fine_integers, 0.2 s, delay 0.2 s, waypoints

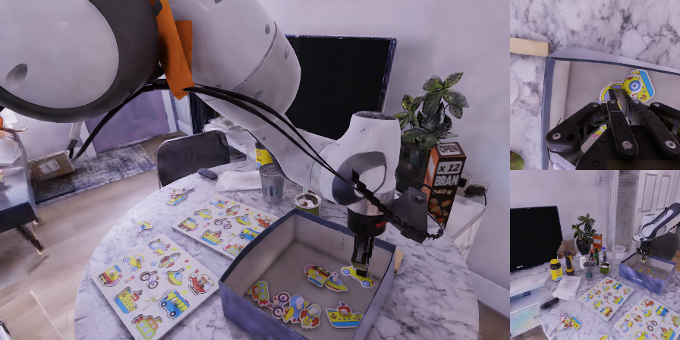R 622 -294 94, -1 -6 -100, -98 -19 2, 12. Camera 147 -421 599, 66 58 -48, 64 -77 -6
62211,-29383,9432,23788,-19651,499,1212

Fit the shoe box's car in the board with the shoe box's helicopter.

59843,-16890,16132,23663,-19724,-72,49
